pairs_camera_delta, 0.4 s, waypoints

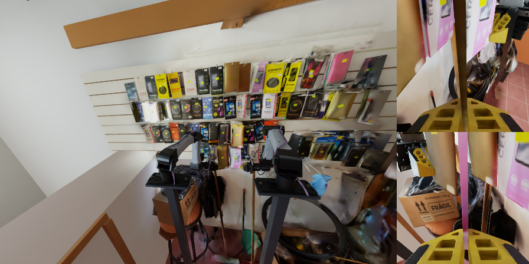R 349 281 942, -84 14 53, 50 -20 84, 2. L 172 285 969, 97 11 20, 18 15 -97, 2. Camera 694, -8 -93 -37

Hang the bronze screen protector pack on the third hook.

R: position x=-1 y=-1 z=+2 rotation rx=-1.6 ry=+0.0 rz=+0.6 grip=-2 | L: position x=+0 y=-1 z=+1 rotation rx=-0.4 ry=+0.5 rz=+0.2 grip=-2
